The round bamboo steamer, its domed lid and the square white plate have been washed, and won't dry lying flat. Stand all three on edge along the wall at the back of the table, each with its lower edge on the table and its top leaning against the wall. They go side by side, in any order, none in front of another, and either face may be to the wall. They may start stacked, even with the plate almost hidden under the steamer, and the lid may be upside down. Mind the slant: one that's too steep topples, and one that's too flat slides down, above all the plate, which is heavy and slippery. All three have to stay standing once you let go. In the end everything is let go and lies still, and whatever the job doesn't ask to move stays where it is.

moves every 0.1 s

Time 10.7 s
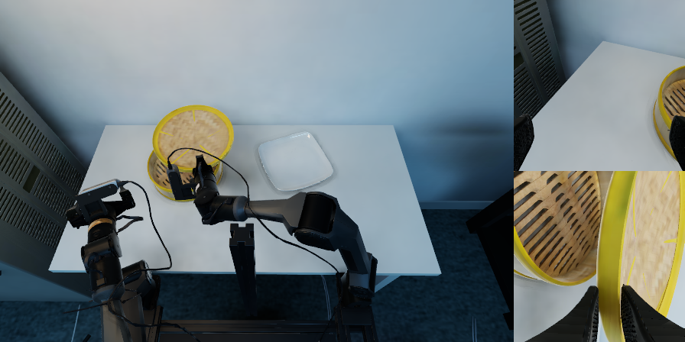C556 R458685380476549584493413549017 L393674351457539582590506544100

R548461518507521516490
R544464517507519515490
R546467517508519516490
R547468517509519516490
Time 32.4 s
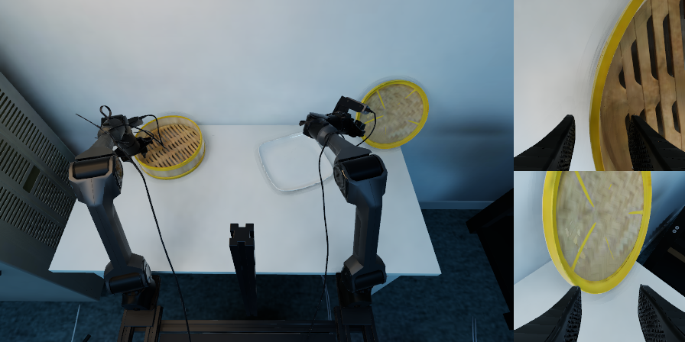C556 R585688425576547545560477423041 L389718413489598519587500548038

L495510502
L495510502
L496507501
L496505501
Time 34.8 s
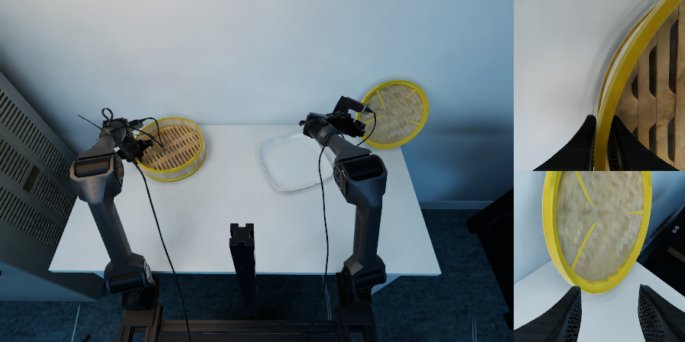C556 R585688425576547545560477423041 L388721413488598518587501550009

L495478490501500501492
L493469484
L494468482
L496470484
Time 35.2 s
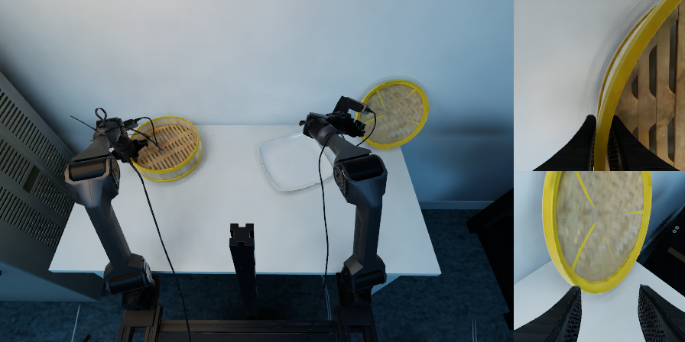C556 R585688425576547545560477423041 L385717410487597519586501551009

L499478489
L502484492
L503487494
L504487495
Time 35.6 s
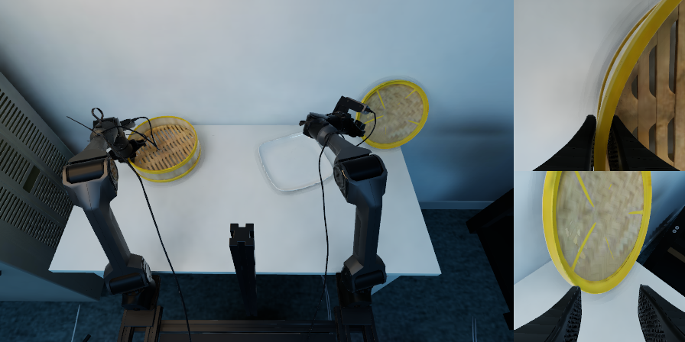C556 R585688425576547545560477423041 L384715408487597519586502551009

L504486495
L503488497
L502493498
L502497499
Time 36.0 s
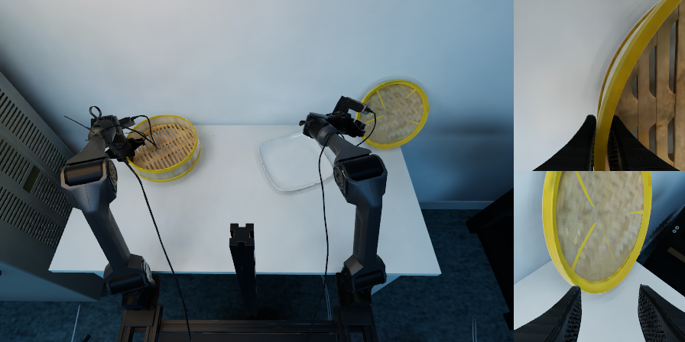C556 R585688425576547545560477423041 L385712407487597519587502550009

hold
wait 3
L495497503502501501492
L489494506504502503492
L479486508509503507492
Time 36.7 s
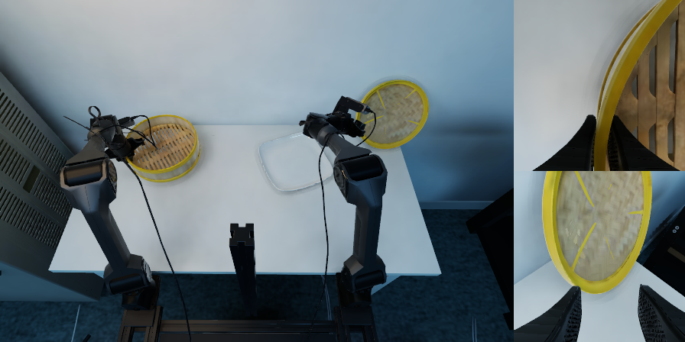C556 R585688425576547545560477423041 L384711408487597520588502548009

L470478510513504511492
L471474509516504513492
L474473506518503514492
L482474505519502513492
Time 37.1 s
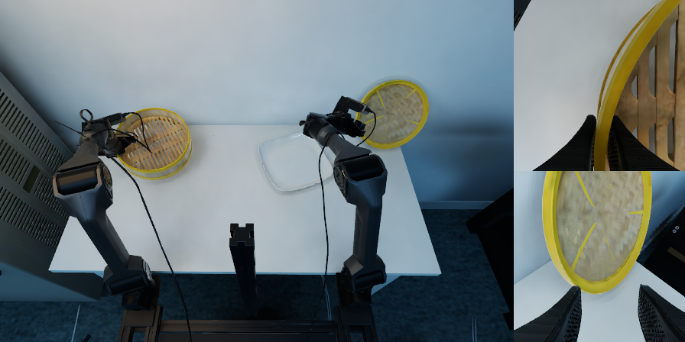C556 R585688425576547545560477423041 L377704409477590536589505545009

L487475505520502513492
L489476507521501512492
L490476509522501510492
L491477513523502509492
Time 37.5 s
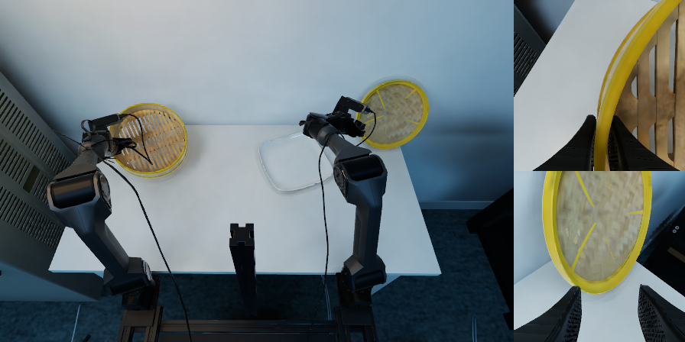C556 R585688425576547545560477423041 L374699409468579553590507544009

L490477515523502508492
L489478517524504507492
L488479519524505505492
L486480523524507504492
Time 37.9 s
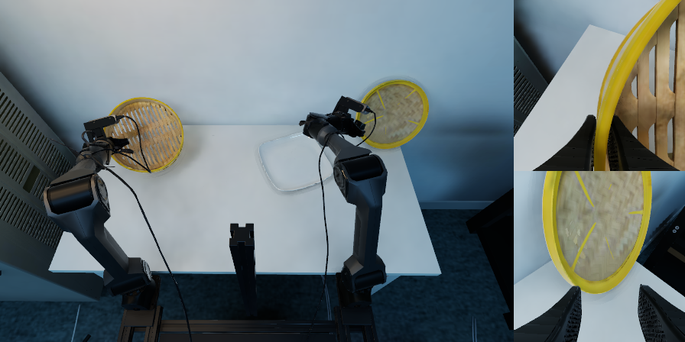C556 R585688425576547545560477423041 L371695412465563569591505541009

L485481526524509502492
L483485530523512500492
L484491531521514498492
L484493535520515497492
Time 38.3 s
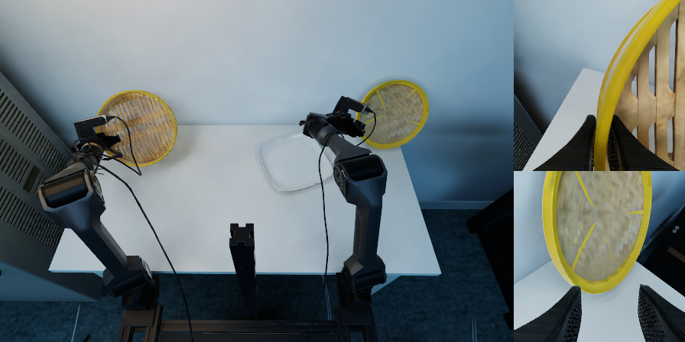C556 R585688425576547545560477423041 L364692420472547584595501531009

L483489539520515496492
L483488543520515495492
L485489542519514494492
L490492533515512494492
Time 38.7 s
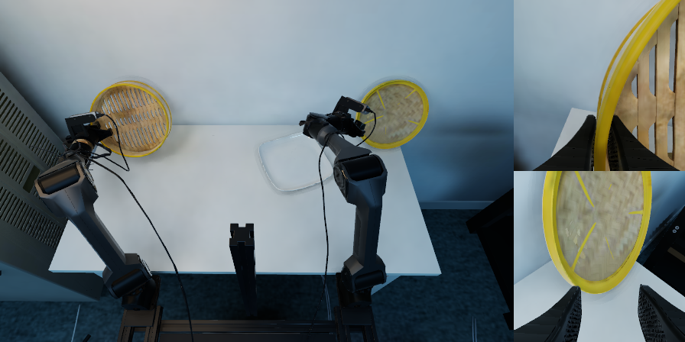C556 R585688425576547545560477423041 L357691433485531594598495517009

L494499527511510494492
L497504523509508495492
L498506521508506495492
L498506516507505495492
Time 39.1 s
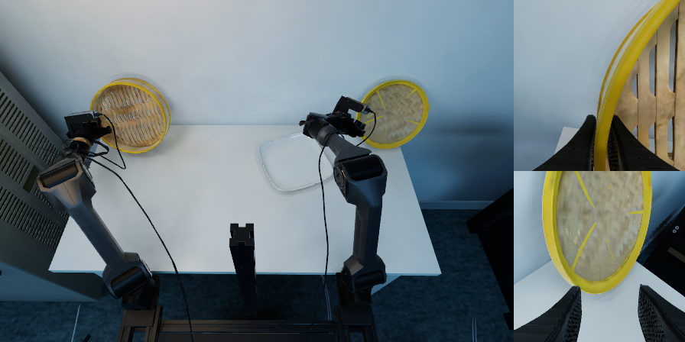C556 R585688425576547545560477423041 L355694440492526596599493510009

L499505512506504495492
L501503508505503495492
L501503507504502496492
L501503506504502496492
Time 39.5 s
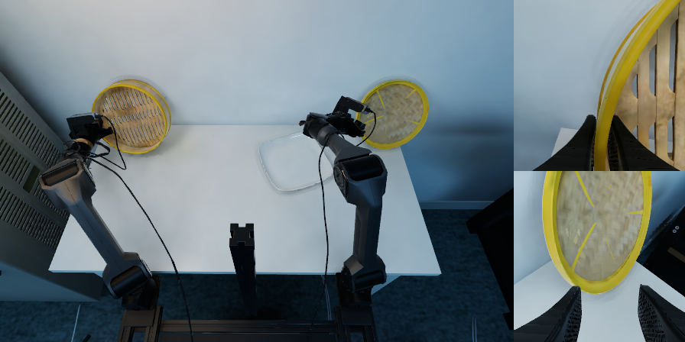C556 R585688425576547545560477423041 L354697442494525597599493508009

L502502506504502496492
L502499505504501495492
L503500505504501496492
L503502505504501496492
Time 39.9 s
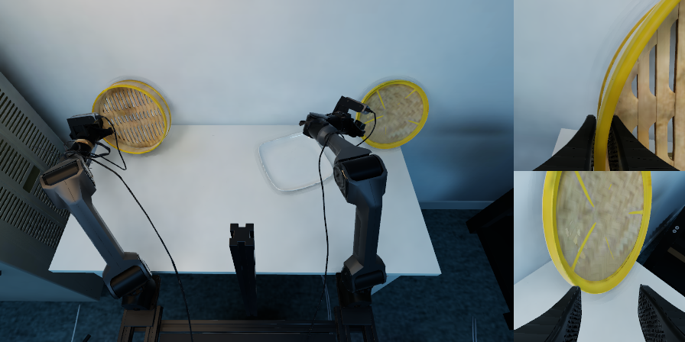C556 R585688425576547545560477423041 L354698442494524597599492508009

L503502505504501496492
L503501504503502496492
L503501503503502496492
L504501503502502497492
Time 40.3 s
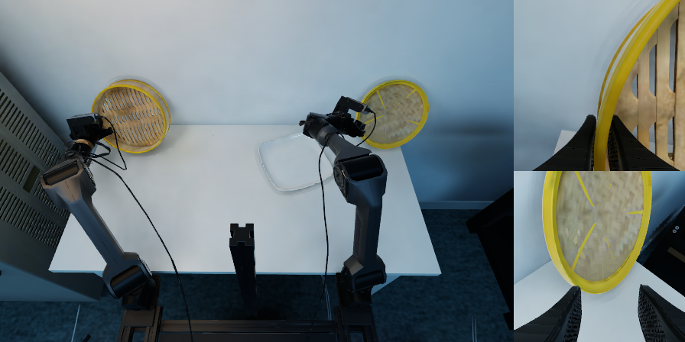C556 R585688425576547545560477423041 L353698443494523597599491508009

L505500503502502497492
L505501503502502497492
L504501502502501497492
L503500501501501497492
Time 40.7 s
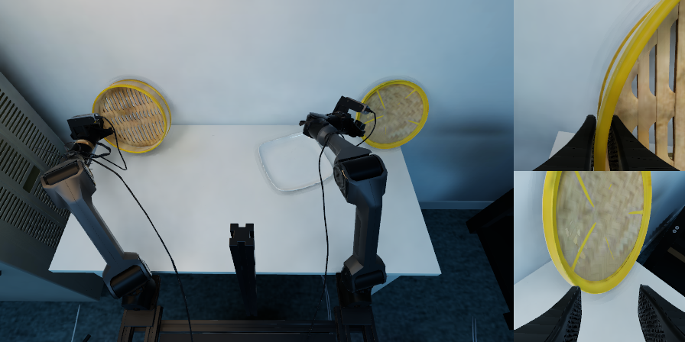C556 R585688425576547545560477423041 L354698443495522598599490507009

hold
hold
L501498501
L501498501
